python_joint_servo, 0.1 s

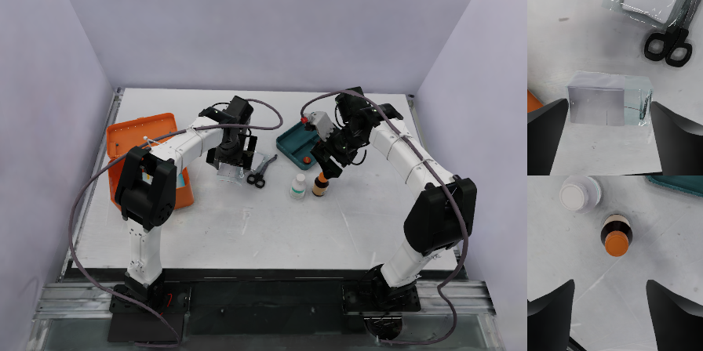R joints 17 96 87 -62 -15 -36, 326 -180 168, 22 34 -92, 83 -56 -1, 63. L joints -30 113 93 -52 -5 -17, 365 106 100, 32 -6 -95, -20 -98 0, 78. Camera -185 39 940, 52 -3 -85, -1 -100 3
right.servo_j([0.301, 1.681, 1.510, -1.084, -0.267, -0.629])
right.gripper.move(0.063)
left.servo_j([-0.516, 1.971, 1.622, -0.908, -0.095, -0.300])
left.gripper.move(0.078)

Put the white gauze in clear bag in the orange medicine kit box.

right.servo_j([0.301, 1.681, 1.510, -1.083, -0.267, -0.629])
right.gripper.move(0.064)
left.servo_j([-0.498, 1.934, 1.784, -1.204, -0.152, -0.374])
left.gripper.move(0.038)
